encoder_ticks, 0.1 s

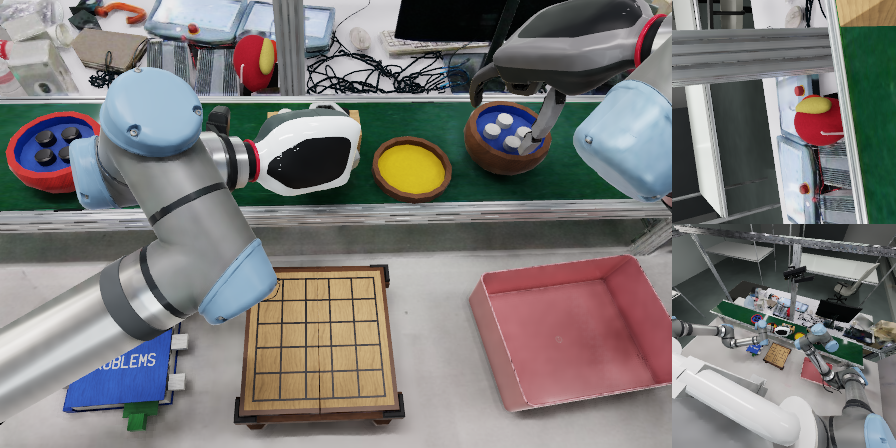R joints 67 -43 116 -256 -108 -105, 625 -317 190, -10 24 -97, 91 41 0, 89, tips -30 79 209, -26 183 209, -24 122 123, -45 121 109, -64 116 91. L joints -42 -150 -88 36 106 181, 688 -56 75, 57 -2 -82, 3 -100 4, 74, tips 37 85 203, 32 174 203, 26 121 120, 47 120 105, 66 113 87. Camera 194 -24 623, 52 -8 -85, -7 -100 5
2813,1557,3364,-861,825,849,89,-30,79,209,-26,183,209,-24,122,123,-45,121,109,-64,116,91,1574,336,1050,2460,3251,4106,74,37,85,203,32,174,203,26,121,120,47,120,105,66,113,87

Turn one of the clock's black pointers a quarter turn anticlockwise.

2813,1557,3364,-861,825,849,96,-30,80,209,-26,182,209,-24,122,123,-45,121,109,-64,116,91,1566,351,1034,2459,3257,4103,71,37,85,203,32,174,204,26,121,120,47,120,105,66,113,87
